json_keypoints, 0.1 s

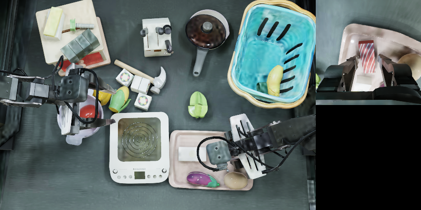R -87 -194 14, -8 27 -96, -96 -28 0, 35. L 2 105 144, 0 -84 -55, 100 1 -2, 61. Camera -157 -12 851, 23 1 -97, 2 -100 -1
{"right": {"points": [-77.0, -226.7, 129.4, -60.2, -186.3, 14.3, -113.3, -201.6, 14.4]}, "left": {"points": [2.0, 205.3, 210.0, 42.2, 105.5, 143.3, -38.6, 104.4, 145.2]}}

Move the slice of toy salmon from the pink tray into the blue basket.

{"right": {"points": [-77.6, -229.9, 129.3, -66.2, -193.2, 13.6, -107.6, -205.7, 13.6]}, "left": {"points": [2.1, 205.2, 210.1, 42.2, 105.3, 143.5, -38.6, 104.2, 145.5]}}
